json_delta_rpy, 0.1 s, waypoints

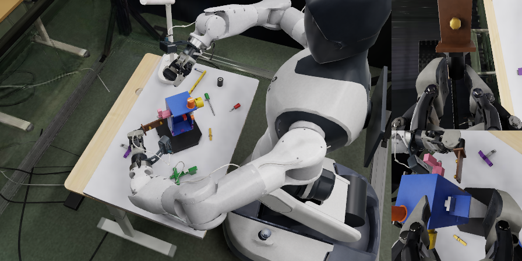R 484 1 289, 32 79 -52, 72 -56 -40, 69. L 557 186 161, 53 -84 -12, -13 6 -99, 20. Camera 110 743 1244, 19 -51 -84, -94 -35 0

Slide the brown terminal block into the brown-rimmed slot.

{"right": {"position": {"x": -0.9, "y": 0.8, "z": 0.2}, "rotation": {"roll": -0.1, "pitch": -0.2, "yaw": 0.1}, "grip": 0.56}, "left": {"position": {"x": 8.2, "y": -10.4, "z": 8.5}, "rotation": {"roll": -2.8, "pitch": -5.7, "yaw": -2.7}, "grip": 0.00}}
